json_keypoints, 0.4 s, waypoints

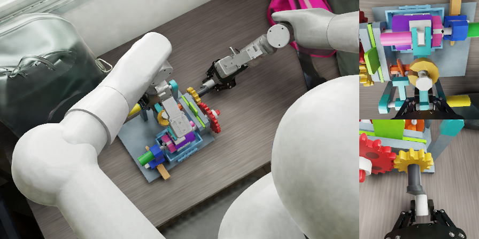R 442 -139 40, 15 71 -69, 97 5 26, 22. L 439 38 121, 0 0 -100, -5 100 0, 14. Camera 52 198 1220, 27 -16 -95, -51 -86 0
{"right": {"points": [424.7, -224.5, 122.4, 421.8, -140.0, 34.7, 462.5, -137.9, 45.6]}, "left": {"points": [438.5, 38.0, 240.9, 437.7, 54.9, 120.9, 439.4, 21.1, 120.9]}}

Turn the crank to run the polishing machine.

{"right": {"points": [432.2, -222.0, 131.9, 429.9, -136.7, 44.9, 470.1, -134.6, 55.9]}, "left": {"points": [438.5, 39.8, 240.9, 437.9, 53.4, 120.9, 439.3, 26.0, 120.9]}}
